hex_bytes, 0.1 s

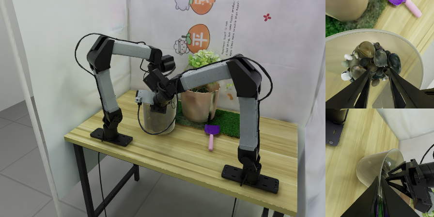R -35 522 1001, -27 65 71, 13 -71 69, 7. L -1 552 1081, 22 96 -20, 16 -23 -96, 40. Camera 676, 0 47 88, 100 0 0

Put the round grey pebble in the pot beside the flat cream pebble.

800800800800800800FC98017FB832800800800987
